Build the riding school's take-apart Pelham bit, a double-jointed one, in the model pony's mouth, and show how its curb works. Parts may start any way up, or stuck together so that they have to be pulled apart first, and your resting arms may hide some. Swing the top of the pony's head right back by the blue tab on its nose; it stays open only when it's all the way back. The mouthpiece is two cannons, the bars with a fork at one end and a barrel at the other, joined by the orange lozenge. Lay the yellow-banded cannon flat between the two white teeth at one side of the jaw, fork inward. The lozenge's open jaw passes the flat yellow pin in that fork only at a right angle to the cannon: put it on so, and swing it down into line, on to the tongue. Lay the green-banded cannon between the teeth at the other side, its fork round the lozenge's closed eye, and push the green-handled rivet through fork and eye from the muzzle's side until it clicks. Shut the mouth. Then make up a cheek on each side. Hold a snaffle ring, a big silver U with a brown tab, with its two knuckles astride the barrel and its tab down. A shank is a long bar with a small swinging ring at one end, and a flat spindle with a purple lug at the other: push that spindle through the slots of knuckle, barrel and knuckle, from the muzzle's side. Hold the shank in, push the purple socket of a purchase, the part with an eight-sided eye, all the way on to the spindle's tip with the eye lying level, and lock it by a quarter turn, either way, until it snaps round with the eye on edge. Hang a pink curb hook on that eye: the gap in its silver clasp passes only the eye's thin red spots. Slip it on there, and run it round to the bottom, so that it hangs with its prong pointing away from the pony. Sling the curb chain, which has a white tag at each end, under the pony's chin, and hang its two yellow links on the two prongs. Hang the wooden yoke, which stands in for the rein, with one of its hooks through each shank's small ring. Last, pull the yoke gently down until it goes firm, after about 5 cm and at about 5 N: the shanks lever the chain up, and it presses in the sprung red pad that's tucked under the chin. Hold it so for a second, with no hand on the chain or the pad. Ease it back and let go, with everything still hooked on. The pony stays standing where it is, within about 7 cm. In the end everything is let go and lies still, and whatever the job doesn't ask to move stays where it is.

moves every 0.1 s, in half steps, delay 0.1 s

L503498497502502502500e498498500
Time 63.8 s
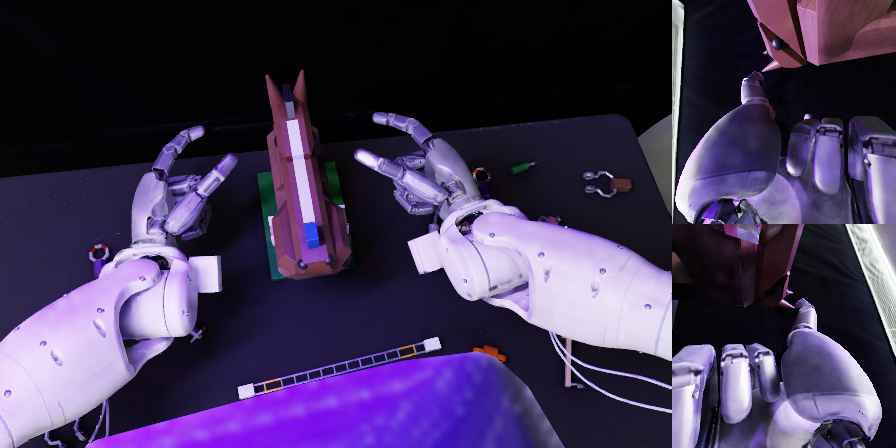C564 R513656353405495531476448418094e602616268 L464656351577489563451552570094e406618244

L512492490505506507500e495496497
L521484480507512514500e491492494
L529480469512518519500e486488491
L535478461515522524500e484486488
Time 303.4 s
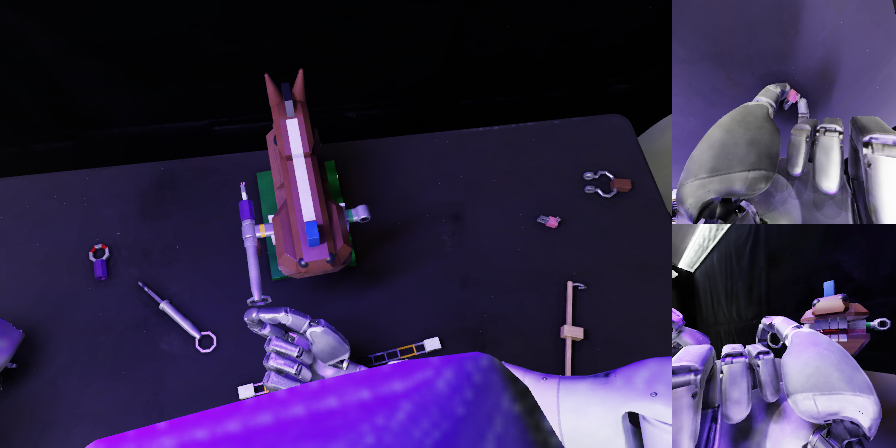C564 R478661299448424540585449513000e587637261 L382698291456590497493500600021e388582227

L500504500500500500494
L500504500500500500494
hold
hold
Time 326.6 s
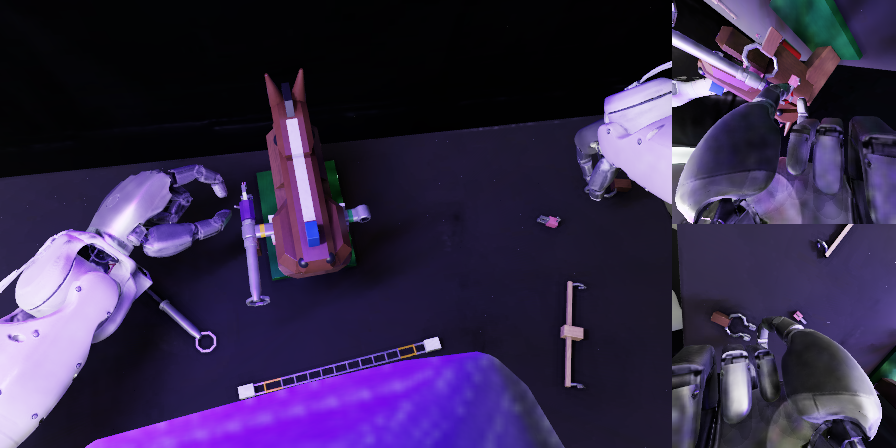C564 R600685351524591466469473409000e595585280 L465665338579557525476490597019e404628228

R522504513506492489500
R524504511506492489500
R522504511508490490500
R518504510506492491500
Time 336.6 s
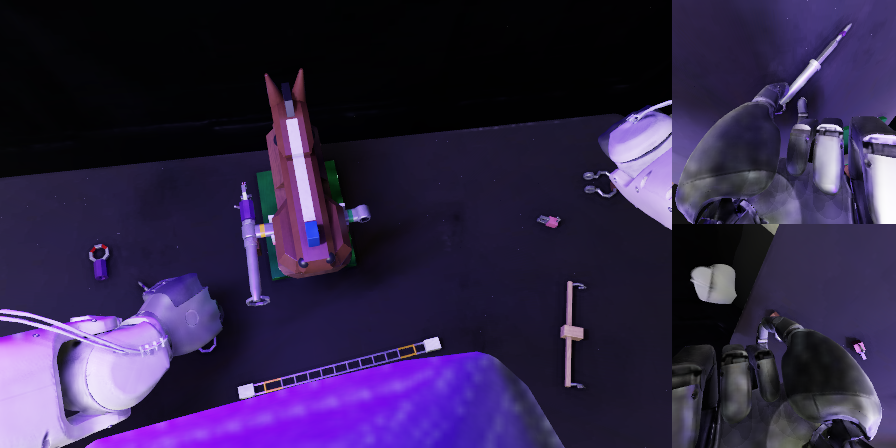C564 R619689361556583494488501401000e594590281 L448695305466590528564500577023e398589245

L500506500e519478527
L502504502
L500506500
L500506500
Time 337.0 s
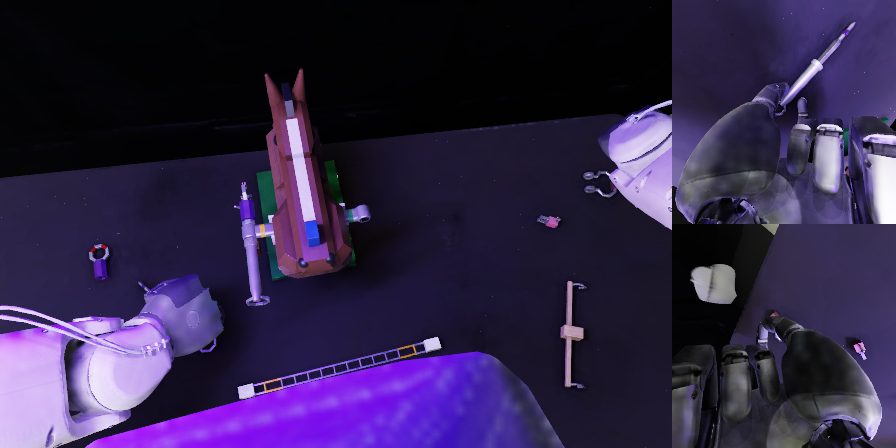C564 R619689361556583494488501401000e594590281 L448696305466590528564500577023e400587248

L500506500e515490518
L500506500e516488520
L500506502
L500506500500500502494
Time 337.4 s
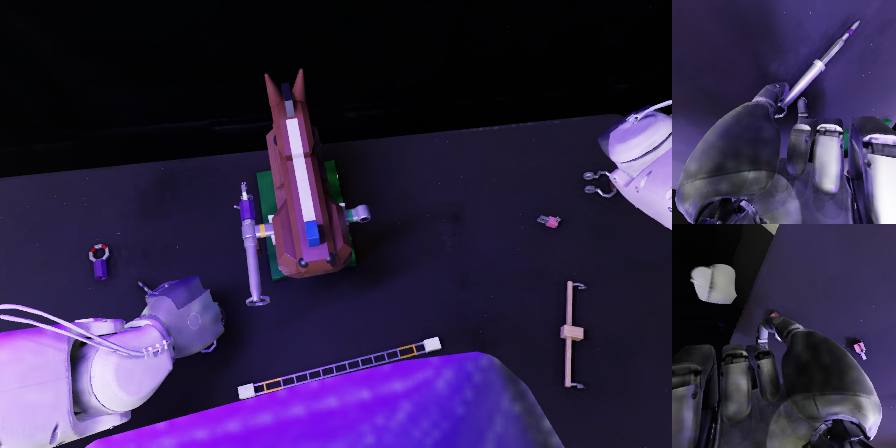C564 R619689361556583494488501401000e594590281 L448697305466590528564500577023e402585251

L500504500500500502494
L498502502500500500495
L498504500
L500502500e510492510
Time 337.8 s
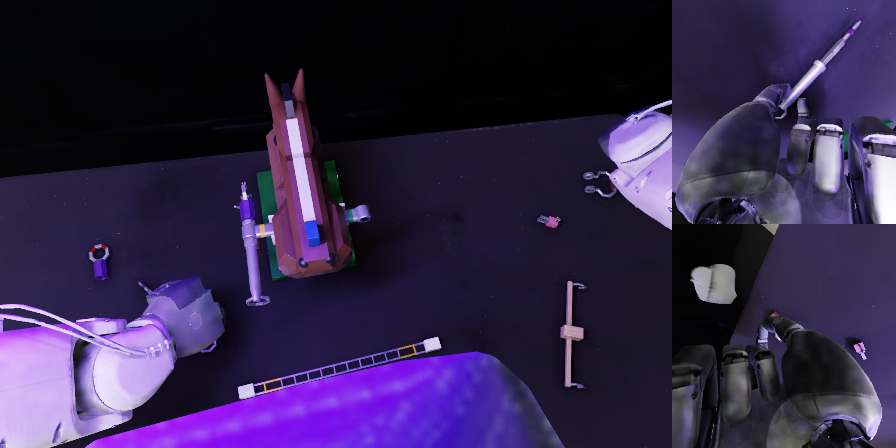C564 R619689361556583494488501401000e594590281 L448698305466590528564500577017e403586251

Le510492510
hold
hold
L500500500500500500489
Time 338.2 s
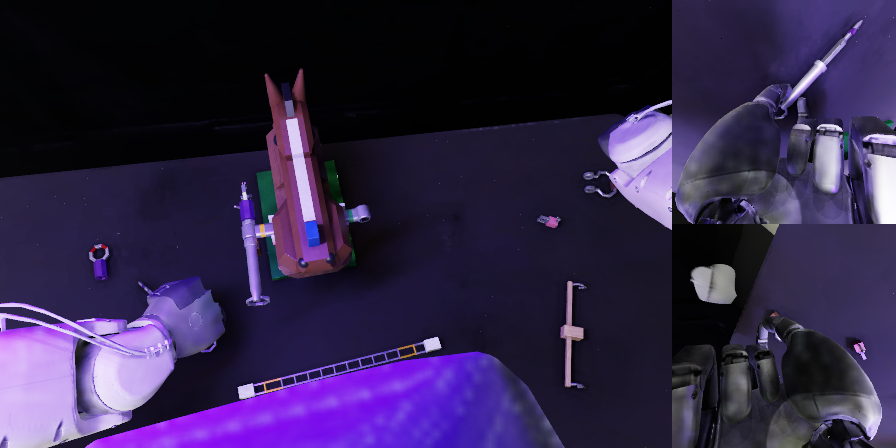C564 R619689361556583494488501401000e594590281 L448698305466590528564500577017e404585252

L500500500500500500489
hold
hold
hold
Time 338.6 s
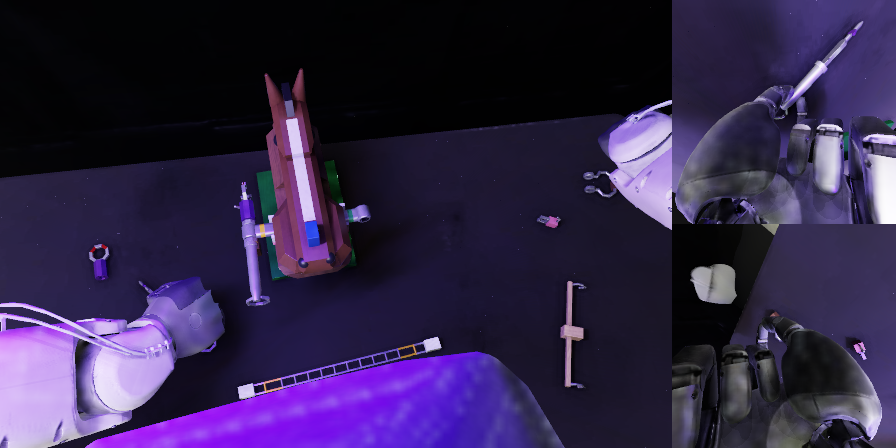C564 R619689361556583494488501401000e594590281 L448698305466590528564500577010e404585252

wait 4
R500504500500500500519
R500506500500500500519
R498506500500500500512
R498506500
R500506500
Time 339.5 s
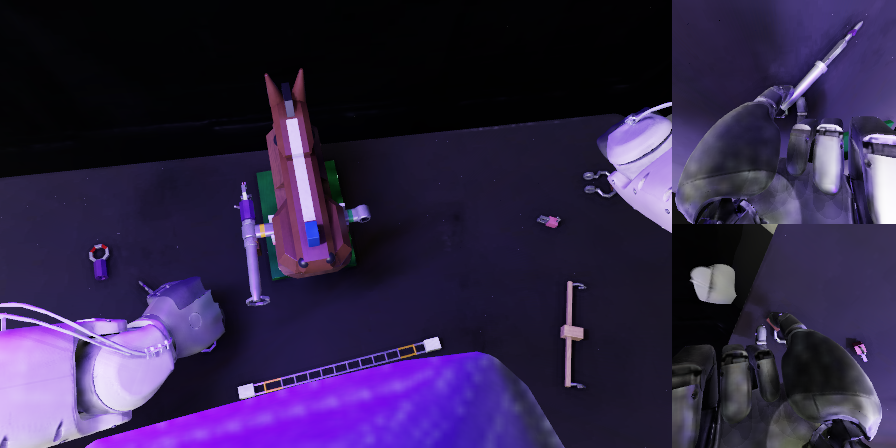C564 R619690361556582494488500401017e593591281 L448698305466590528564500577010e404585252

R500506500
R498508500500500500511
R498508500500498500511
R500506500500498500506
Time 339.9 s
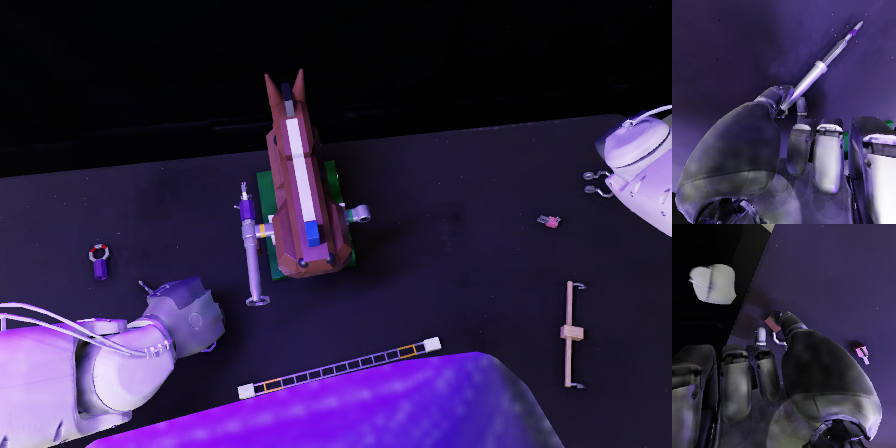C564 R619692361556582494489501401024e593592281 L448698305466590528564500577010e404585252

R500506502
R500506502
R498506500
R498508500
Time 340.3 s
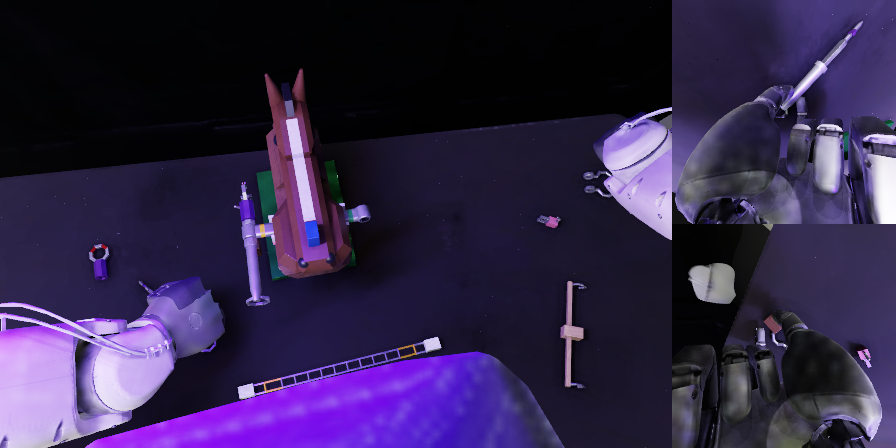C564 R619693361557582494489500401027e592594281 L448698305466590528564500577010e404585252

R500508500
R500504500
R498504500500500500495
R498506500500500500495
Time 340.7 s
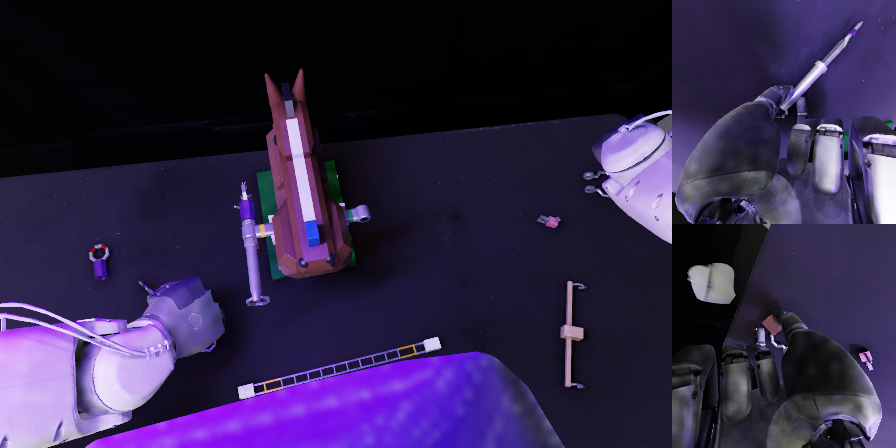C564 R619694361557582494489500401027e592595281 L448698305466590528564500577010e404585252

R500508500
R500508500
R500506500
R500504502
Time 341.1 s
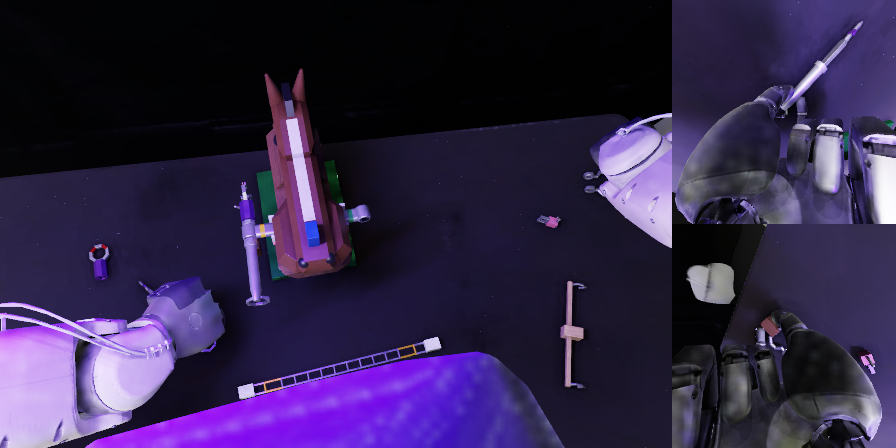C564 R619696361557582494489500401025e591596281 L448698305466590528564500577010e404585252

R498504502
R498504500
R500504500500500502494
R500500500500500500494
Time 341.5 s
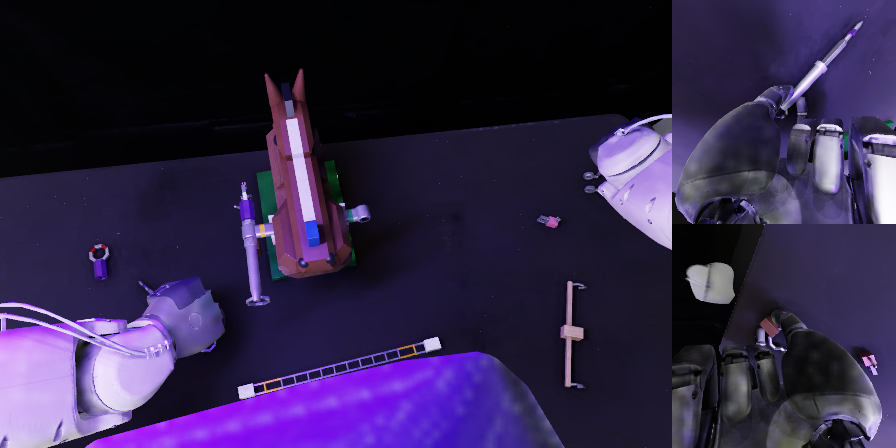C564 R619697361557582494490500401023e591597281 L448698305466590528564500577010e404585252

R500500500
hold
hold
hold
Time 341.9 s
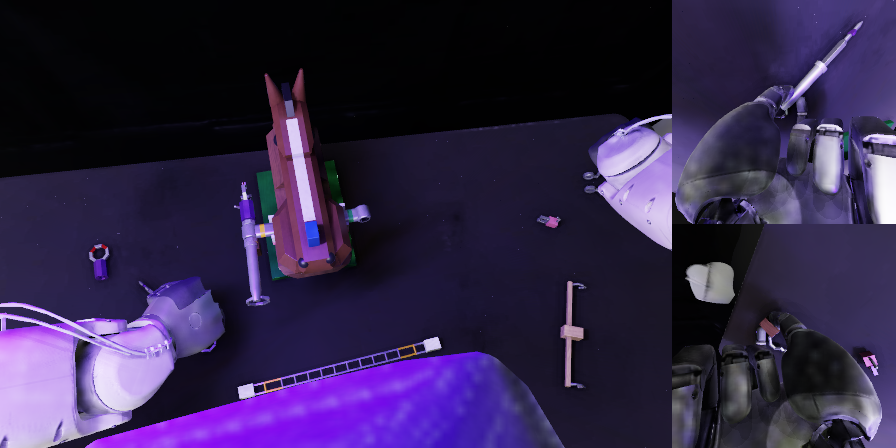C564 R619697361557582495490501401018e591597281 L448698305466590528564500577010e404585252

hold
R500502500
R500502500500500502489
R500500500500500502489
R500500500500500500495
R502500500500500500495
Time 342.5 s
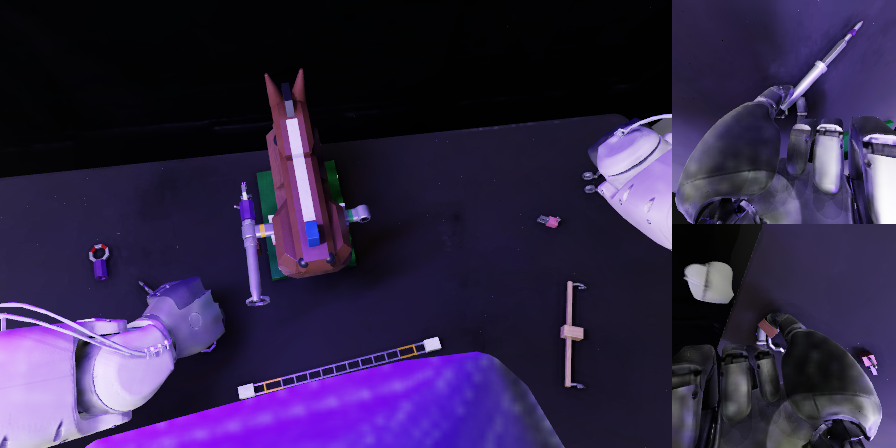C564 R619697361556582494490500401014e591598281 L448698305466590528564500577010e404585252

R502500500500500500495
hold
hold
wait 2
R500482500 L500484500
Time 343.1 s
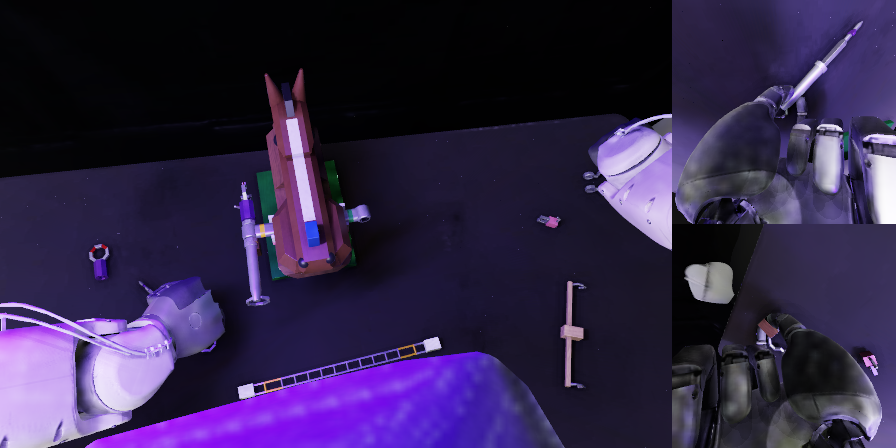C564 R619697361556582494490500401014e591597281 L448698305466590528564500577010e403584252

R500466500 L500466500
R502458502 L498460500
R502458500 L498460500
R502476500 L498478500
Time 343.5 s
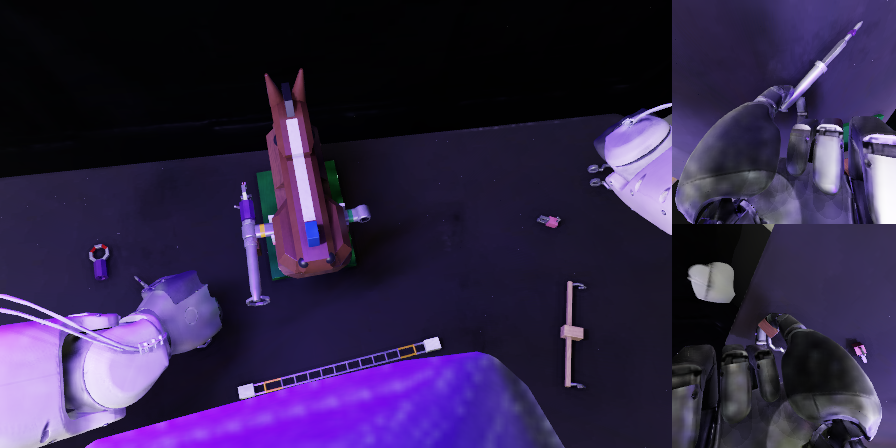C564 R619691361556583494490500401014e593592281 L448692305466590528564500577010e402581250

R502494500 L498496500
hold
hold
hold
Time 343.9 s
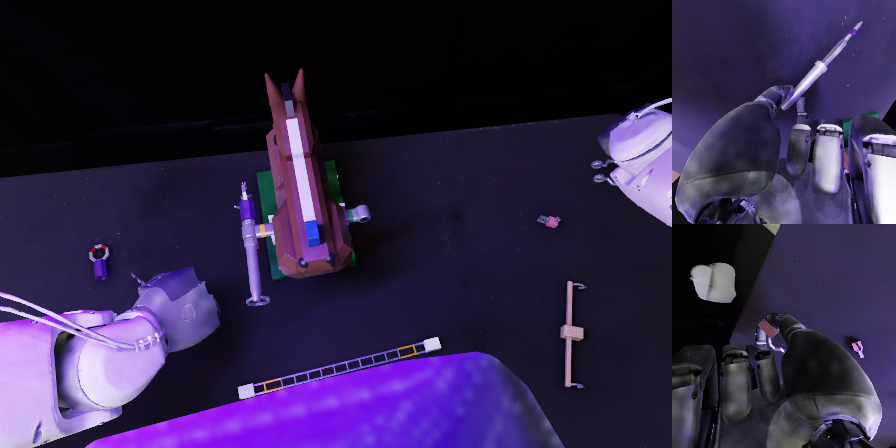C564 R619688361556582494490500401014e594589281 L448690305466590528564500577010e401579249

hold
hold
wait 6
R490508490499502512490e511496494
R460520469499504541490e539490480
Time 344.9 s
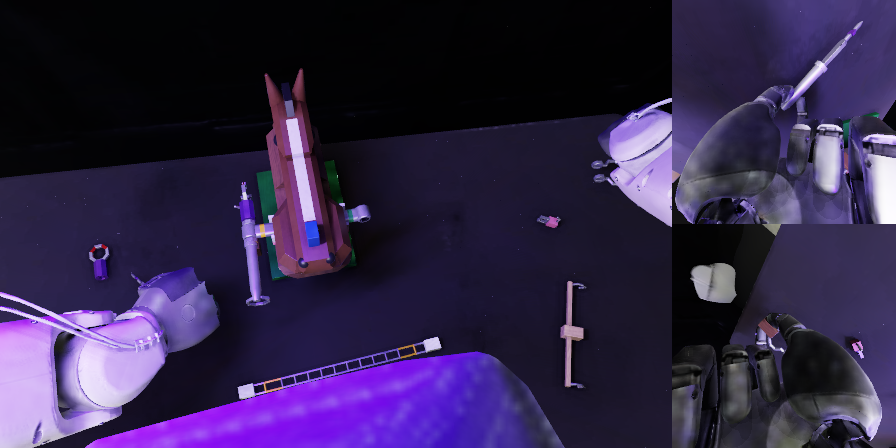C564 R619689361555583494489500401014e595589280 L448690305466590528564500577010e401579249

R420516456501504572490e568482460
R388484459509504590490e584482443
R376440477519502590490e582482434
R395416494523500575490e567488439
